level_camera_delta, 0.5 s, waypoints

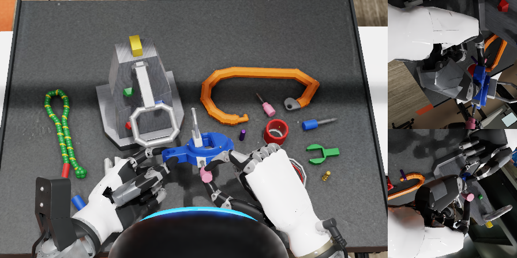R 37 685 249, -90 28 32, 2 -73 69, 13, tips 5 87 180, -5 117 177, -14 82 116, -32 84 115, -51 89 116. L -9 733 296, 82 -32 47, 12 -71 -69, 26, tips -2 -78 182, -12 -122 179, -21 -81 116, -38 -83 114, -56 -87 113. Camera 861, 3 91 42, 100 -3 0

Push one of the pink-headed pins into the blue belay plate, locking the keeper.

R500504506500501500487t500500500i500500500m500500500 L500500500500501501474t500501500i500502500
